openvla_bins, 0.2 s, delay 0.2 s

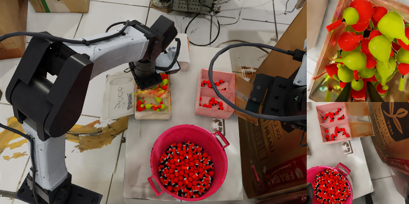R 235 10 468, 10 5 99, 94 32 -11, 98. L -27 -66 771, -4 26 96, 39 89 -23, 16. Camera 713, 4 -44 -90

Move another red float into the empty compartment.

128 128 128 128 128 128 255 128 122 110 128 125 119 32
